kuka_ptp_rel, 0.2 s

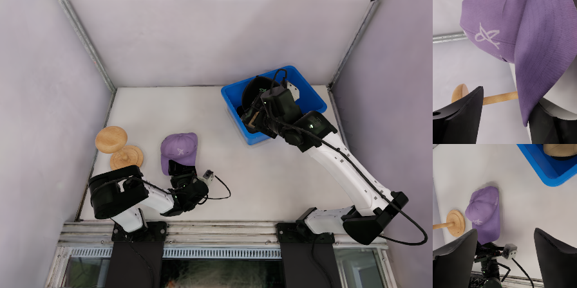R joints 39 74 89 -55 17 55, 285 -104 335, 75 24 -61, -16 -84 -52, 65. L joints -65 93 17 33 -72 49, 240 191 90, 95 20 -22, -22 -5 -98, 48. Camera -177 -7 965, 51 3 -86, 1 -100 -3

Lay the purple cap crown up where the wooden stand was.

L: PTP_REL {A1 -2.07, A2 -0.41, A3 1.90, A4 -12.84, A5 2.45, A6 -10.59}
L: GRIP(50.0)
